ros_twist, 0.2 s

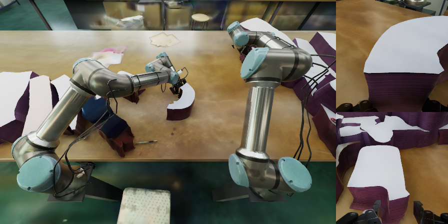R 768 -624 155, -20 -67 -71, -96 29 0, 57. L 577 -121 23, -53 -52 -67, -69 72 0, 69. Camera -112 -2 762, 58 0 -81, 0 -100 0

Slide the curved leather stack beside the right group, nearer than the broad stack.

right_twist: {linear: {x: 0.000, y: 0.000, z: 0.003}, angular: {x: 0.00, y: 0.00, z: 0.00}}
right_gripper: {position: 0.057}
left_twist: {linear: {x: 0.010, y: -0.052, z: 0.000}, angular: {x: 0.00, y: -0.01, z: 0.22}}
left_gripper: {position: 0.029}
